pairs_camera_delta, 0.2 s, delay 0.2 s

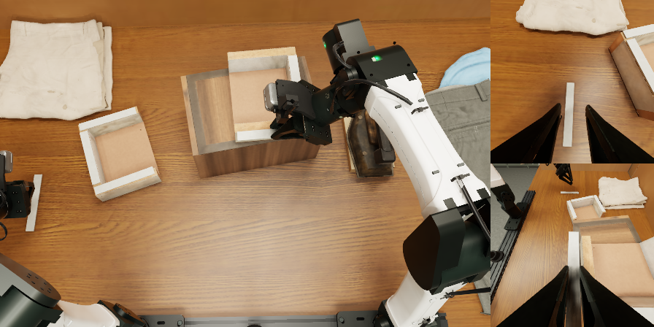R 58 -59 744, -70 31 65, -8 -93 36, 17. L -471 51 872, 0 -28 96, 100 -5 -2, 36. Camera 907, -1 -35 -94

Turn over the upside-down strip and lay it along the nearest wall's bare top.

R: position x=-3 y=+0 z=+0 rotation rx=+0.8 ry=-0.5 rz=-0.8 grip=-15 | L: position x=+1 y=+20 z=+14 rotation rx=-3.3 ry=-0.3 rz=+0.6 grip=-1
